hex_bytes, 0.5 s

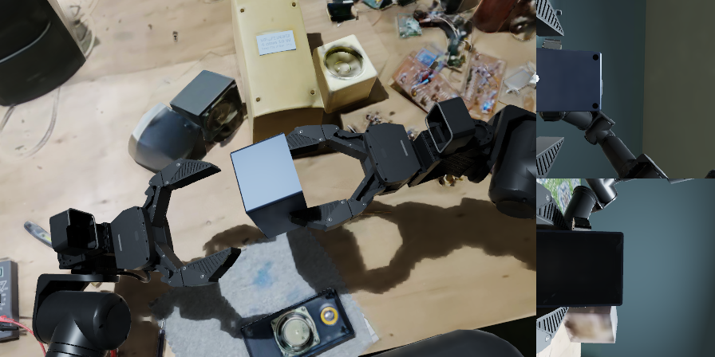R 16 576 204, -96 -1 -26, -26 -1 96, 80. L -39 565 178, 88 -41 24, 26 0 -97, 108. Camera 813, 0 94 35, 100 0 0

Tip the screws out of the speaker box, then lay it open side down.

7FA7F58047FA814805A487AF7ED93380F80B7FE002
